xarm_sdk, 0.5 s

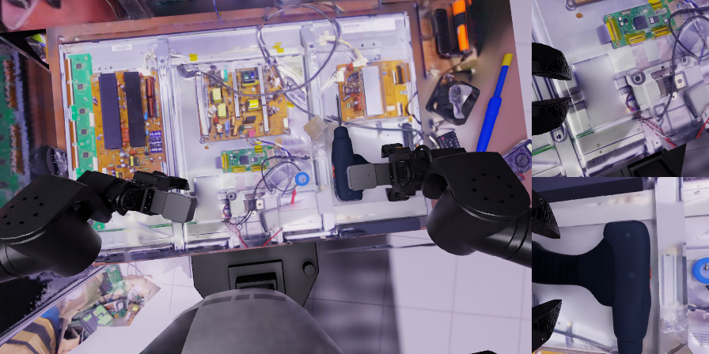R 266 -378 90, 0 -14 -99, 100 0 0, 76. L 268 134 77, -8 -24 -97, -94 35 -1, 21. Camera 273 -61 760, 2 -2 -100, -11 -99 2
right.set_servo_cartesian([266.2, -378.1, 90.0, 179.9, 8.0, 90.2])
right.set_gripper_position(698)
left.set_servo_cartesian([267.6, 134.3, 77.0, -179.7, -14.8, -110.5])
left.set_gripper_position(195)

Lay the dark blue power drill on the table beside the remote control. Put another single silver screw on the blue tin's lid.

right.set_servo_cartesian([266.8, -378.5, 90.3, 179.8, 8.0, 90.2])
left.set_servo_cartesian([254.3, 262.6, 64.6, -180.2, -8.5, -86.0])
left.set_gripper_position(199)
